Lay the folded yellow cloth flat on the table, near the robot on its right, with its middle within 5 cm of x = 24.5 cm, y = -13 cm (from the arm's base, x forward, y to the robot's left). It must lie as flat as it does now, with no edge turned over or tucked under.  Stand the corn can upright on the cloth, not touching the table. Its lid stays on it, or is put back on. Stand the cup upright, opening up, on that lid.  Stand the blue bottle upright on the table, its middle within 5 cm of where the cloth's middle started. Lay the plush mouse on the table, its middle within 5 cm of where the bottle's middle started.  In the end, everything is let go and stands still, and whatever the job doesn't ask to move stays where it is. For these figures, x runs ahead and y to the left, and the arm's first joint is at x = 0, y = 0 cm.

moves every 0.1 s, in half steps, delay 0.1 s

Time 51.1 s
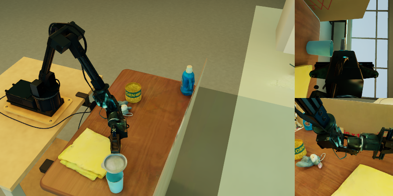C542 R478655369512505401499600505001

R499524484
R499518488
R498518490
R500518492
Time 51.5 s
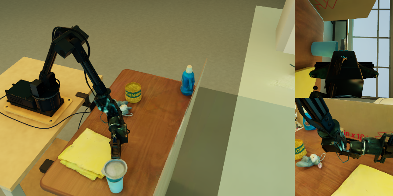C542 R478658367511506401500600506001

R498520492
R500514494
R498512494
R498506494
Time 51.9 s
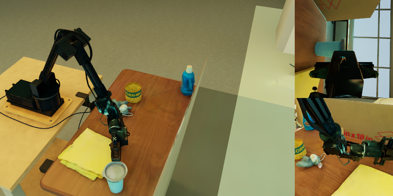C542 R478660367511506401500600506001

R500504494
R498504492
R500504494
R498504496
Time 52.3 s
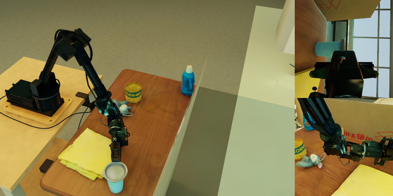C542 R478661367511506401500600506001

R500504498
R500502498
hold
hold
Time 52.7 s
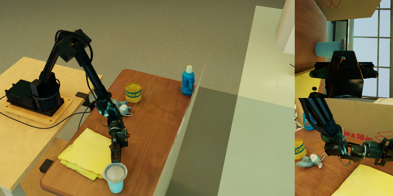C542 R478661366511506401500600506001

hold
R500494500500502500514
R500490500502502500511
R498494508510502502507
R497498518518500503500
R499496530528498503500
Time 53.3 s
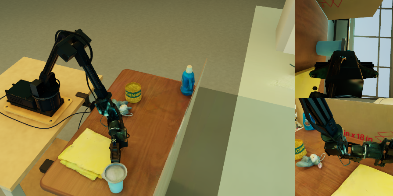C542 R478661366509509401499600509012

R502490538536498500500
R509482560530496499500
R514474575520494499500
R516476585516492499500
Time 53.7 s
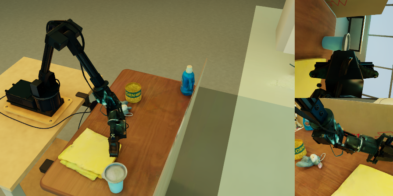C542 R477659373507528404497596527012

R518484587522492499500
R516490587528494501500
R513494561520494499500
R517492561524492497500
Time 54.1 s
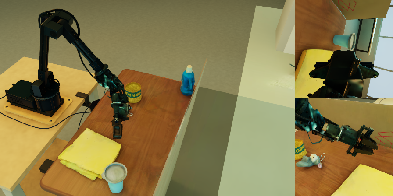C542 R478657386507540409496592540012

R513494571536494498500
R520488583540492496506
R518490587538490498506
R517490565528492497500
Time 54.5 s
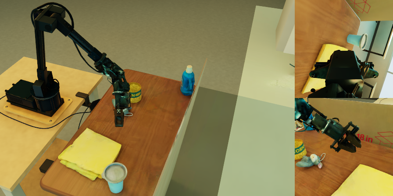C542 R478657398505560420492580560016

R515492565526494497500
R512492578530496499500
R509490572524494501500
R509490574524494501500
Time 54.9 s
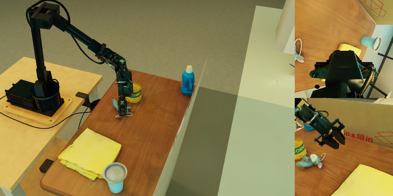C542 R480657410506574433491567573017

R510494580530496501500
R510492578528494501500
R508494578528494503505
R506500582532494505505
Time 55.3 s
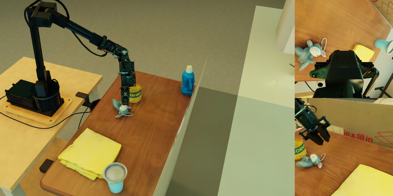C542 R482657423504585447489553584018

R507500568526494503500
R505500568528496503500
R506500580536496504500
R505498558524494503500
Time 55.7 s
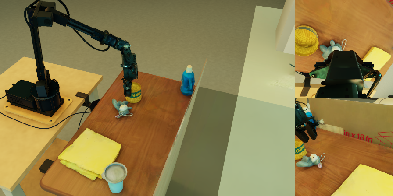C542 R483656435503594466488534593022

R504498552524494503500
R501502564534496506500
R505506572528496503500
R505510566516496501500
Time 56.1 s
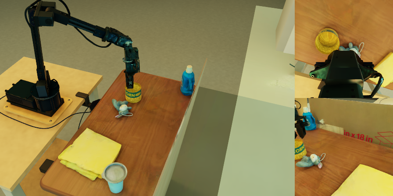C542 R484656445502599485486516598022

R503510560512496499500
R504508550510498500500
R504506542508500500500
R503504532506498498500
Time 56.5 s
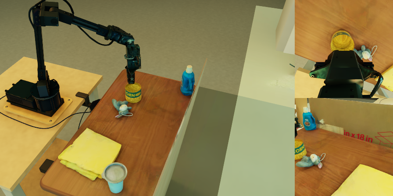C542 R485658453500600490485509598022

R501508528508496498500
R501508528508496498500
R501510526508496500500
R501510524508496500500
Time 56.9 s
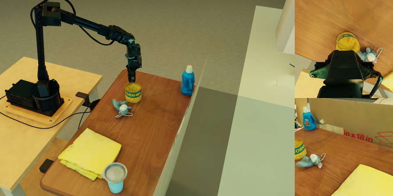C542 R485659456500600493485507599022

R503510524508498500500
R503508524508496498500
R503506520506496498500
R501502516504496498500
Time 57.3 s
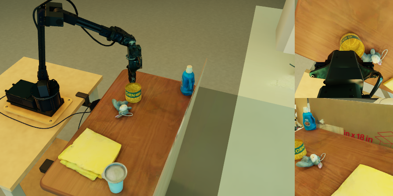C542 R485661458499600496485504599022

R501500514
R501500514
R501500514
R501500512
R500500510
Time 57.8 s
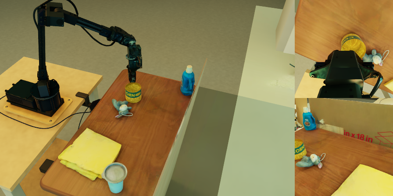C542 R485661459500600496485503599022

R500500506
hold
hold
hold
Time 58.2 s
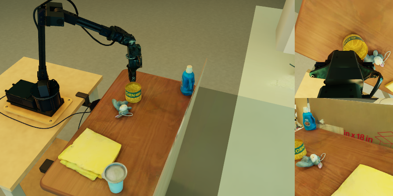C542 R485661460500600497484503599022

R496518500
R492538498500500502500
R492544496
R492546494496498504500
R496532496
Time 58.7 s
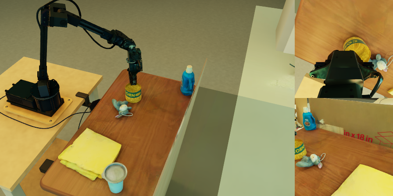C542 R486666460502600498483502599022

R496522496
R496516496
R496516496
R496510496498500502492
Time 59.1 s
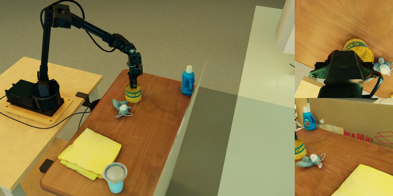C542 R486670460501600498483502599022

R496506496498500502492
R496502496498500502488
R496502496498500502490
R496502496498500502492
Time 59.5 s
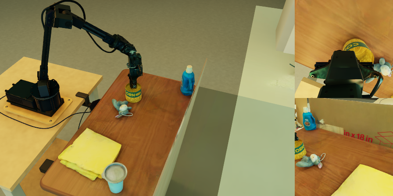C542 R486671460501600498483502599008

R496502496498500502495
R496502496
R498502496
R500478498500500500496
R504456500500500498496
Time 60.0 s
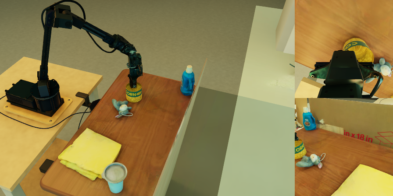C542 R486671460501600498483502599005

R504450500
R506450500
R508464500
R506480500
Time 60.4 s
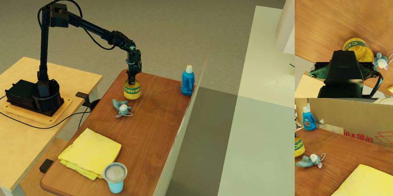C542 R484666460498600497483503599005

R504488500
R504490500
R504490500
R504488500
R504492500
R502494500
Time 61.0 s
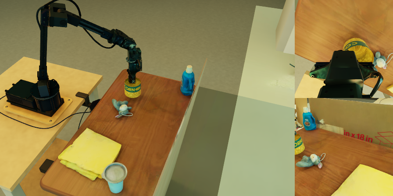C542 R485665460499600497483503599005

hold
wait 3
R495480488502502500496
R491460478
R484456459504502500496
